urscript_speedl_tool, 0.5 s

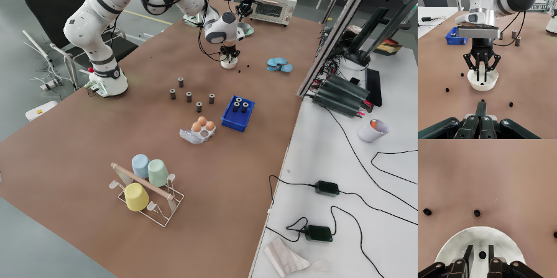R 191 722 1203, 20 87 45, 91 0 -40, 24. L 254 568 1428, -31 50 -81, -93 0 36, 0. Camera 769, 5 82 58, 100 -6 0

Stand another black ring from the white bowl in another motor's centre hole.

speedl(in_tool([-0.011, 0.000, 0.018, 0.00, 0.00, 0.00]), a=5) # right
rq_move(186) # right
speedl(in_tool([0.000, 0.000, 0.000, 0.00, 0.00, 0.00]), a=5) # left
rq_move(254) # left
